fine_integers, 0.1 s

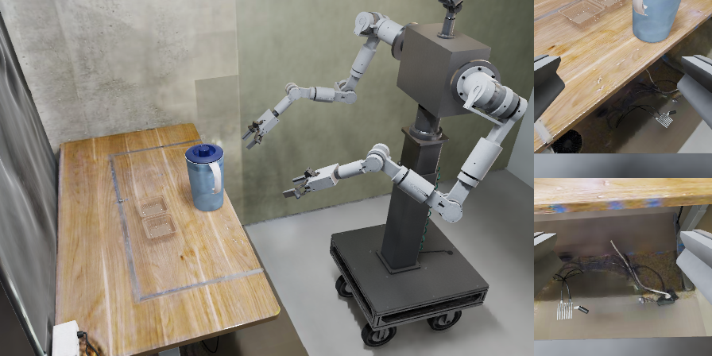R 744 -439 113, 73 1 -68, 1 -100 0, 74. L 724 201 279, 65 -54 -54, -64 -76 -1, 74. Base. Camera 1180 1536 1288, -22 -80 -56, -96 27 0
74395,-43901,11288,-28693,-176,-12539,7420,72390,20124,27864,23487,-8668,12954,7420,0,0,0

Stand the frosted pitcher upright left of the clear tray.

74378,-43920,11270,-28693,-168,-12527,7420,72407,20129,27866,23478,-8649,12970,7420,617,775,-189
